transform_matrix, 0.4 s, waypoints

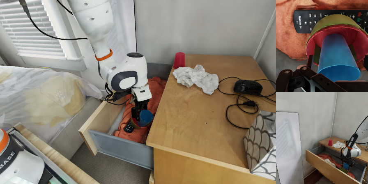R 492 -117 -127, 0 0 -100, 100 6 0, 88. Camera 59 -421 423, 65 47 -59, 53 -85 -9
matrix: -0.058 0.998 0.000 0.492 0.998 0.058 -0.002 -0.117 -0.002 0.000 -1.000 -0.127; gripper: 0.088

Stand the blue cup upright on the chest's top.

matrix: -0.062 0.998 0.004 0.494 0.998 0.062 0.002 -0.147 0.002 0.004 -1.000 -0.139
